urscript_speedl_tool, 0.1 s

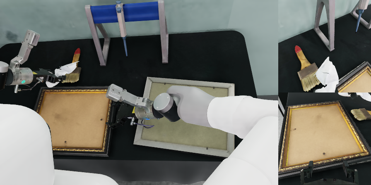R -209 802 395, -82 53 22, 26 0 96, 69. L -427 752 555, 39 77 51, 83 -5 -56, 41. Camera 875, -12 85 51, 99 14 0

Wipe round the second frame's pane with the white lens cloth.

speedl(in_tool([0.005, -0.002, 0.002, 0.00, 0.00, 0.00]), a=5) # right
rq_move(2) # right
speedl(in_tool([-0.006, -0.131, 0.012, 0.05, 0.02, -0.12]), a=5) # left
rq_move(133) # left
